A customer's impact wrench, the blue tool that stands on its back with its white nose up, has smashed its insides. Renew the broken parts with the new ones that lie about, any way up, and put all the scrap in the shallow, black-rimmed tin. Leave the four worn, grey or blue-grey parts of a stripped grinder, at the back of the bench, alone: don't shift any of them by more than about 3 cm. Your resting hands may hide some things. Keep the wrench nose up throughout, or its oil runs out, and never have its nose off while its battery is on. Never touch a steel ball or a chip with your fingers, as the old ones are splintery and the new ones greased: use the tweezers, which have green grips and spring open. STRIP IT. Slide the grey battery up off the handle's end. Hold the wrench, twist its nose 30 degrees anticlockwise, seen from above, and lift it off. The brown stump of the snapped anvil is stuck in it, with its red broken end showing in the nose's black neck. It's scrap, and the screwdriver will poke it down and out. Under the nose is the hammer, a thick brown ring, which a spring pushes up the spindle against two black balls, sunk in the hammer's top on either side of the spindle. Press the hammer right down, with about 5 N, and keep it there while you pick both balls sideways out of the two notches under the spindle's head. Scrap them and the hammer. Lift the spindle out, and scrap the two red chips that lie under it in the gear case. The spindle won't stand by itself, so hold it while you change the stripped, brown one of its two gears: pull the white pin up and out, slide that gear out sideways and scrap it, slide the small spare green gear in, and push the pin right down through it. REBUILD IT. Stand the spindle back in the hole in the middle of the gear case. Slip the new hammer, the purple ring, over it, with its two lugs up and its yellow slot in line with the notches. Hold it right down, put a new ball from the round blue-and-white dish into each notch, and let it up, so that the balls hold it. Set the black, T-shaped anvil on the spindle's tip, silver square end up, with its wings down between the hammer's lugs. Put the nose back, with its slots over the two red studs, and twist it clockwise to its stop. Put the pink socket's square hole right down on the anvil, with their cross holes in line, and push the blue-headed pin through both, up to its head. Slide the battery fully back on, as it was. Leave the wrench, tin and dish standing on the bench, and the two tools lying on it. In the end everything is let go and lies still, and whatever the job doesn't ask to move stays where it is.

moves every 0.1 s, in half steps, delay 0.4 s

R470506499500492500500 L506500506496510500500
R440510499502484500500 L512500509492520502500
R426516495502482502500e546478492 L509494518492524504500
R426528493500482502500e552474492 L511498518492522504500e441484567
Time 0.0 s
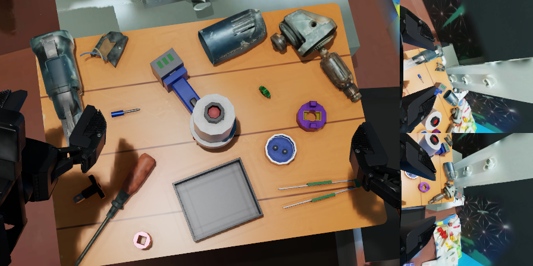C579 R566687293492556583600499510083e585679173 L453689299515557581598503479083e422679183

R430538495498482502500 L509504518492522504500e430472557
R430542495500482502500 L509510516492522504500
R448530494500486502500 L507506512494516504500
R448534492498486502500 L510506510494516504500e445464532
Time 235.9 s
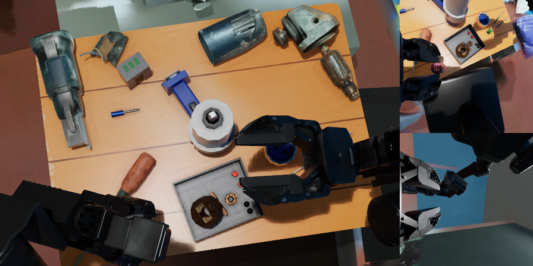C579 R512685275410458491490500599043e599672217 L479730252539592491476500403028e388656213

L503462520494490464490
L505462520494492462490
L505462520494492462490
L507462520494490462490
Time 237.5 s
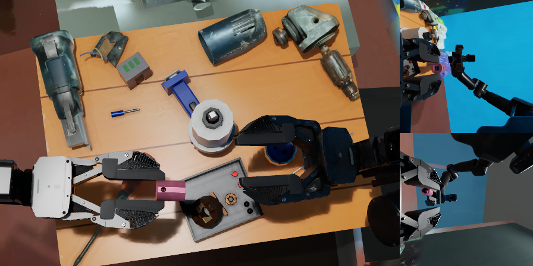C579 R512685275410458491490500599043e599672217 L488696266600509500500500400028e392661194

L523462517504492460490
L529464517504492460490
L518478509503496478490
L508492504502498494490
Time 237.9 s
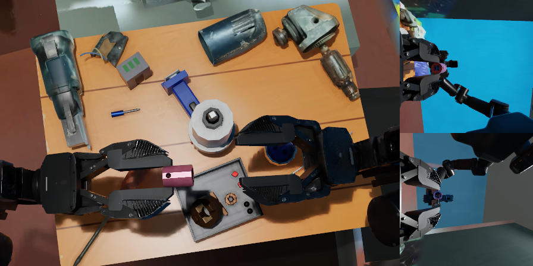C579 R512685275410458491490500599043e599672217 L491687270597478507507500400028e404671192

hold
hold
hold
R480490495
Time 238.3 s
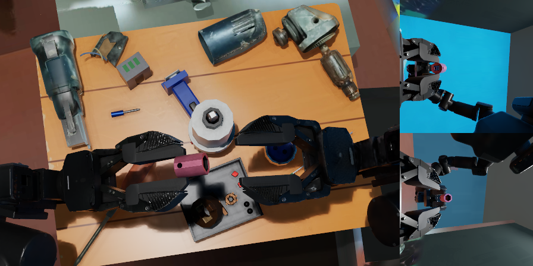C579 R512685275410458491490500599043e599672217 L495681273590458510511500401028e415678193

R462480494502500498500
R466480492
R474484495
R474488495
R476486493
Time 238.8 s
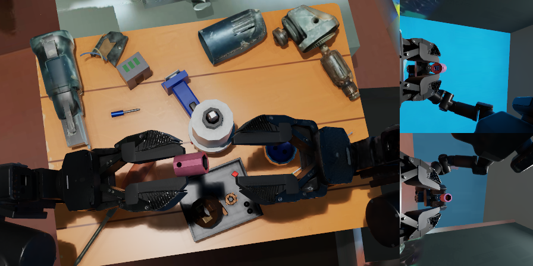C579 R510684275410458491490500600043e599672217 L495681273590458510511500401028e415678193

R480488495
R488492497
R488492497
R488494497
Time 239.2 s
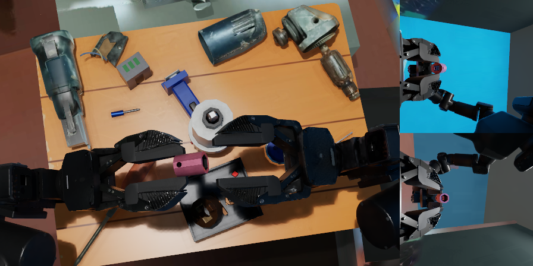C579 R504682274409459491490500599043e599672217 L495681273590458510512501401028e415678193

R486492497
R486492499
R486492497
R490494496
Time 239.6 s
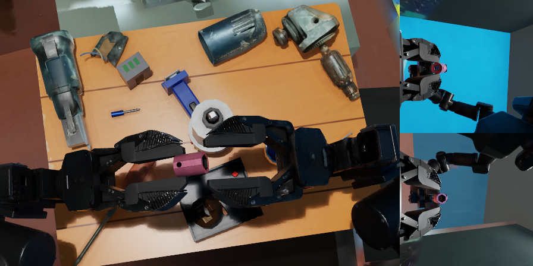C579 R502680274409459491490500599043e599672217 L495681273590458510512501401028e415678193

R496496498500498500471
R498498500500498500471
R500498500500500500477
R500500498500500500488
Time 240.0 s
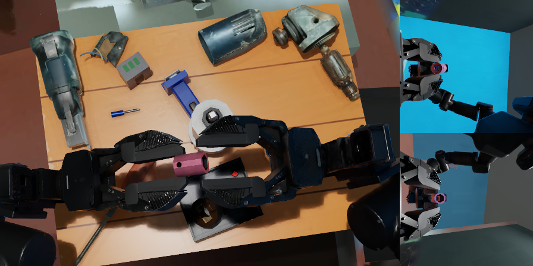C579 R499679273409459491490500599043e599672218 L495681273590458510512501401028e415678193

R500500498500500500487
R500500500500500500487
hold
hold
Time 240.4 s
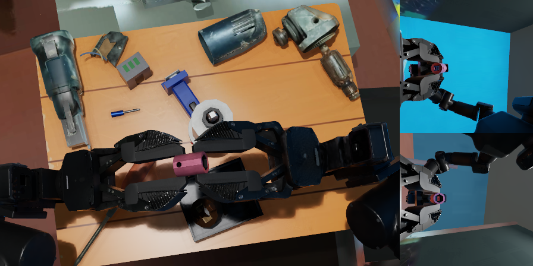C579 R499679273409459490489500599028e599672218 L495681273590458510512501401028e415678193

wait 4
L500500500500500500517
L500500500500500500517
L500500500500500500514
L500500500500500500506
hold
hold
hold
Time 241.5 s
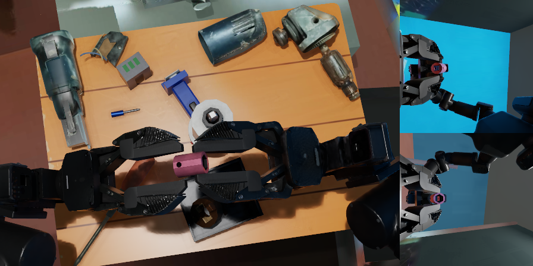C579 R499679273409459490489500599028e599672218 L495681273590458510512501401037e415678193

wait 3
L480510499
L460518496
L444532502496498510500
L440540507497498518500
L447546516497498530500
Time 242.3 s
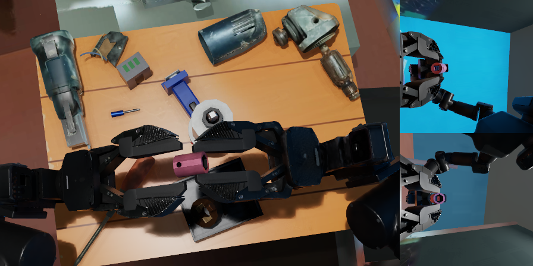C579 R499679273409459490489500599028e599672218 L495681273590458510511501401043e415678193

L457550526496496536500
L461548530496496540500
L465550530494498540500
L467550531496498538500
